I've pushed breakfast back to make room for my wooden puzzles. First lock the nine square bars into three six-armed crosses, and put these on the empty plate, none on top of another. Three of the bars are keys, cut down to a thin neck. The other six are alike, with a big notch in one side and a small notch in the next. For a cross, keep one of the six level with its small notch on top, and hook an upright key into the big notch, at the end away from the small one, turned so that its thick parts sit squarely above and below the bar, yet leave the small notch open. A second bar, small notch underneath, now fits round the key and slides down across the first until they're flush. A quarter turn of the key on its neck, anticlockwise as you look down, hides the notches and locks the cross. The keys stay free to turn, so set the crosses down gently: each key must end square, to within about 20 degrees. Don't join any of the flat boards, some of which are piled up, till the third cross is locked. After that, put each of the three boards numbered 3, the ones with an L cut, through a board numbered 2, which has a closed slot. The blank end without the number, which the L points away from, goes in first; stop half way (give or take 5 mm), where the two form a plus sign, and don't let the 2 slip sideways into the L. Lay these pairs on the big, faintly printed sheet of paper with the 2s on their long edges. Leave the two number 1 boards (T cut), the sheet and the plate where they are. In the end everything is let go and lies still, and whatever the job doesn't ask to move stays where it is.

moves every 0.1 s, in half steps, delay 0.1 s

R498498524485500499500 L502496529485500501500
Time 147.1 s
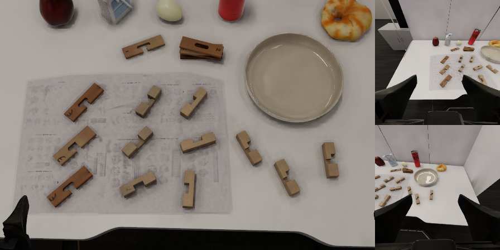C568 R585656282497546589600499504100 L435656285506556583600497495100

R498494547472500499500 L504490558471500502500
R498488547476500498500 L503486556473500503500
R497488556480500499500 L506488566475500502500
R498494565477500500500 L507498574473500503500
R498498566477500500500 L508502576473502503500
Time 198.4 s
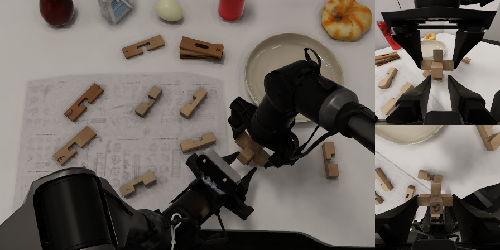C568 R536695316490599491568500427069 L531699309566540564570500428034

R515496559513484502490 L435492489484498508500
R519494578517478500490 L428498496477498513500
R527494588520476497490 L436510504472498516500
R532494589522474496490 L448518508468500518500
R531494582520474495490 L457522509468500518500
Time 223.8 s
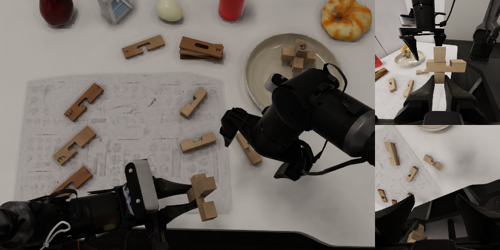C568 R532682309487599498585510448090 L509679290591535523525500403019

R438526541523458498500
R438526541523458498500
R440528540523458498500
R441528538523456498500
R441528538523456498500
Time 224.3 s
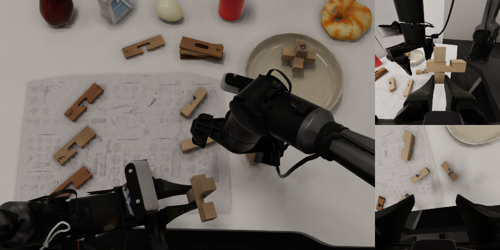C568 R523691315494600507598507480090 L509679290591535523525500403019

R445528537523456500500
R448526533522458501500
R458514526516470503500
R464512524516472503500
R468510522514474503500
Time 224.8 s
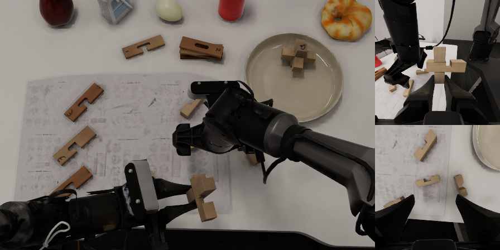C568 R517698319496599515600503506090 L509679290591535523525500403019

R467508520514474503500
R470506517512480504500
R471504515512482504500
R474504516512482504500
R475504513512480504500
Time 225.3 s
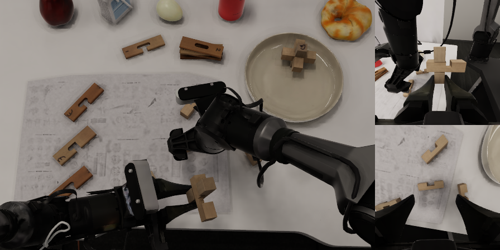C568 R515701322496598520598500519090 L509679290591535523525500403019

R479506512510478505500
R480506509508482504500
R483502506506488504500
R484498503504494505500
R484496503503496508500
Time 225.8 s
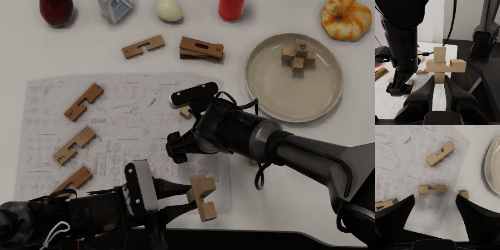C568 R514703323495597524595498530090 L509679290591535523525500403019

R484494502503498508500
R486496503503498508500
R487496500
R492496501
R496496499
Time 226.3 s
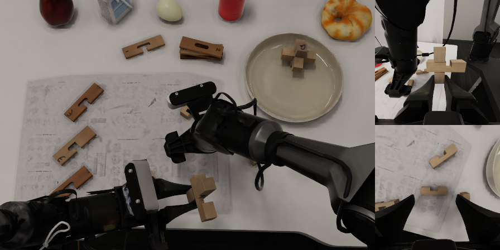C568 R512703324493597525595499531090 L509679290591535523525500403019

R497496499
hold
hold
hold
hold
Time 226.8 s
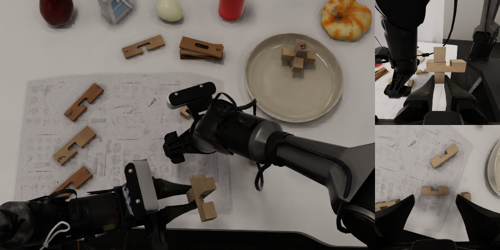C568 R512703324492597525595500531090 L509679290591535523525500403019

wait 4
R498516507
R498528511
R498532513
R500534511
R500530513
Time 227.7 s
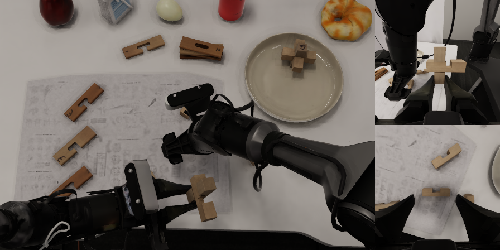C568 R511707324491597524595501532090 L509679290591535523525500403019

R501528515
R501524515
R501520515
R501518515501500497493
R501518515502500499493
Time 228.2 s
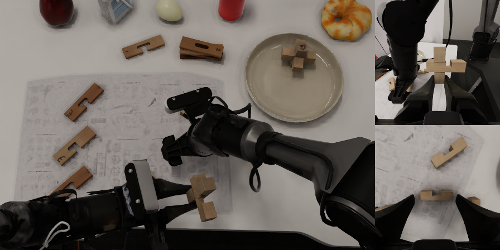C568 R511711324491597523595501532087 L509679290591535523525500403019

R499516515
R501512515
R502508512
R502506512
R502504512
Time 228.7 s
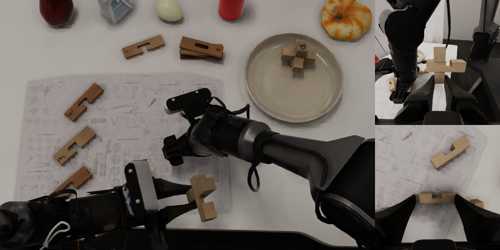C568 R510712325491597524595501532084 L509679290591535523525500403019

R504504511
R503504509
R500502506
hold
hold
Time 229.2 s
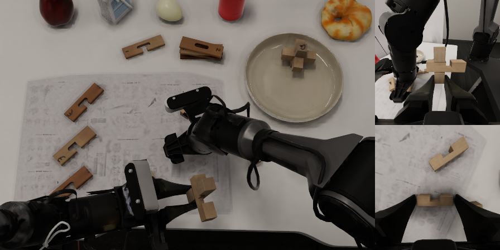C568 R511713326491597524595500532084 L509679290591535523525500403019

hold
hold
R501500497499500498473
R502500499499500498473
R500500500500500500486
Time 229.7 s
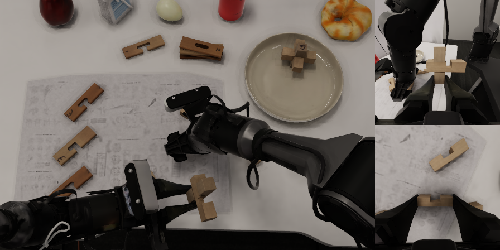C568 R510713327491597525595500532069 L509679290591535523525500403019

R501500497499500498489
R501500497499500498489
R501500497500500500489
R501498497
R501496497
R501486497
R501478497
R514452497
R524428496499502503490
R523426494499502504490
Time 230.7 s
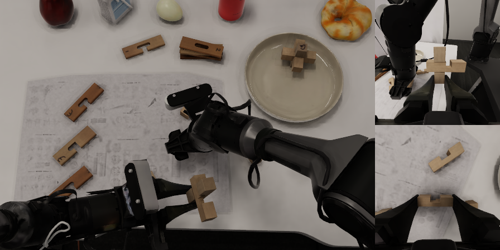C568 R512707327491596526595500532069 L509679290591535523525500403019

R543436489496504506490
R560448485493506505490
R570450483491506505490
R550464484493504505490
R550468480493502505490
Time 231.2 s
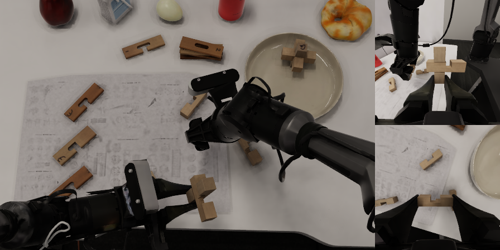C568 R522695326489597523596504528069 L509679290591535523525500403019

R558466473491502505490
R572462470489504506490
R551472477491504505490
R549476470490502508490 L507504513498492501490
R554474462489502510490 L511506526497482499490
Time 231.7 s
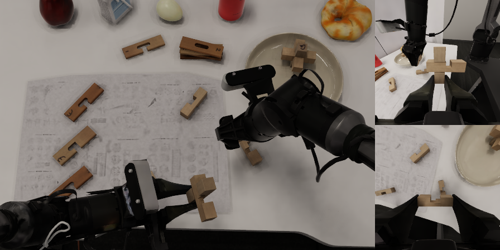C568 R532689322487597519596508525069 L509679290591535523525499403019

R566470453488502513490 L515510537496476499490
R547478464491502510490 L514508533497482499490
R541482455488498513490 L527512539499482498490
R544482444485498518490 L537518544500480500490
R547480436485496522490 L545518550500476500490
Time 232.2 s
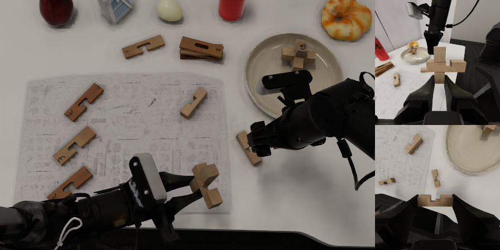C568 R545683314479597512596518523069 L512683297586537535539496408019

R519496451484492521490 L551526554502472499490
R489510470483490519490 L556536554503472501490
R478516485486490515490 L551534548503474501490
R482514492491494510490 L552538543503476503490
R490508495496498506490 L552542539503476503490
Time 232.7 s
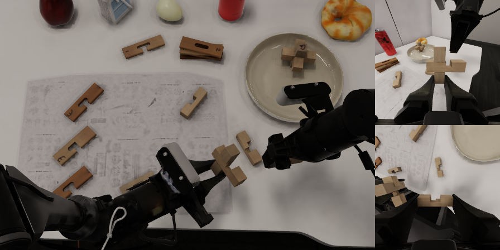C568 R546683308468595502592530525069 L522690306578540549555496416019

R494504496 L550544533503476503490
R497502497 L536528523503484501490
R492508501 L532522518504488501490
R486512503 L531520516504490501490
R483514506 L533520514504490501490
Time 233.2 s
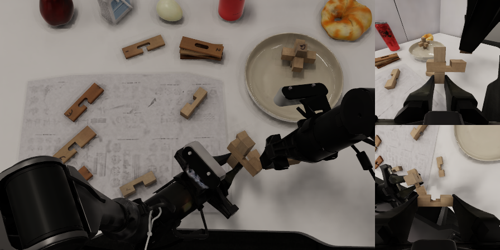C568 R545684308468595500592531524069 L529698311570541558564498423019

R483512506 L527518511504490501490
R484508510 L522514509504492499490
R484504510 L520512508504494499490
R485504512 L520510508504494499490
R485502512 L520510508504496501490
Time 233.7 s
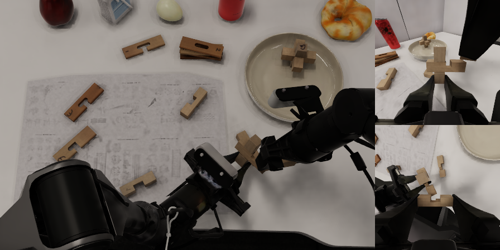C568 R544687308468595499592531525069 L533701313567541562568498427019

R485502512 L519510506504496501490
R486502509 L517508505
R488500508 L511504502
R490498508 L509502501
R492498507 L508500499
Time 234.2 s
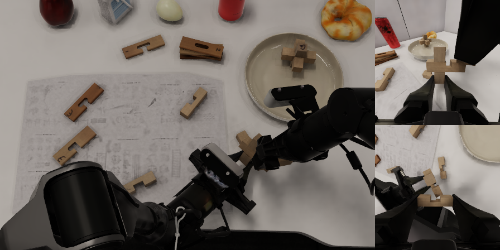C568 R543687309468595499592531525069 L534703314566541563570499428019

R492498507 L508500499
R492498507 L508500499
R493498505 L506500500
R497498503
hold
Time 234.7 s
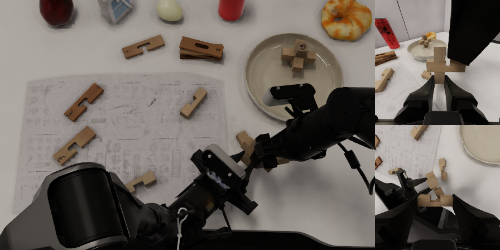C568 R542687310467594500592532525069 L535703314566540564570500428019

hold
hold
R494498513495500504490
R487498524489500506490
R484498521491498505490
R486500509492496503490
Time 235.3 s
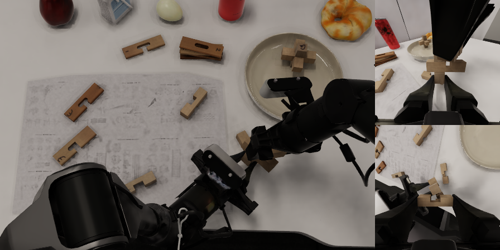C568 R539687313465594500591534523069 L535703314566540564570500428019

R494502502496496501490
R500504500
R506504506
R512506510
R513504512501490502490
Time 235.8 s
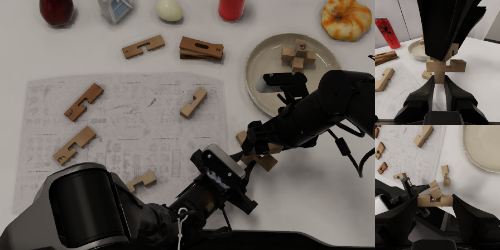C568 R539688315464593497591536523069 L535703314565540564570500429019

R512502509503484503490
R511502507508472506490
R512502509512462509490
R512502509515456512490
R510502509517456513490
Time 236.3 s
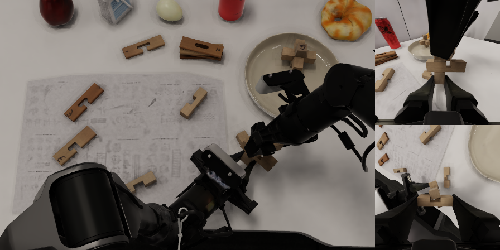C568 R539688315460591493582540541069 L535703314565540564570500429019

R508502510517456513490
R506502511517456513490
R501500510512468509490
R496498508508480504490
R494496506503492501490
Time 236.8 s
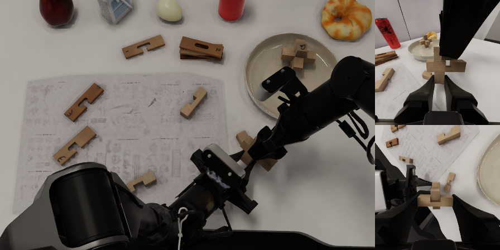C568 R539689317454588490566541563069 L535703314565540564570500429019

R491494503500498500490
R493496505
R497498503500500500490
R496502501
R496504499
